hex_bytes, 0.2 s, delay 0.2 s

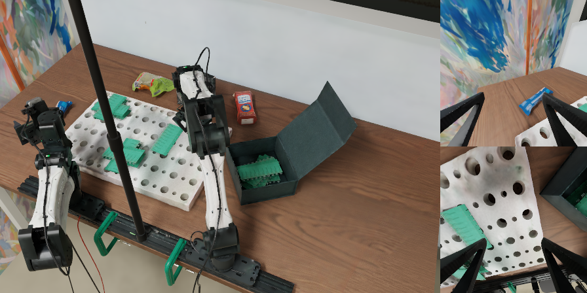R -72 931 881, 5 100 1, 75 -3 -66, 86. L -574 843 869, -71 6 70, 70 6 71, 91. Camera 1050, 1 75 67, 100 -1 0

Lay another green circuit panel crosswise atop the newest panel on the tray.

88D9428077D28018EE0F8800800800800800800000
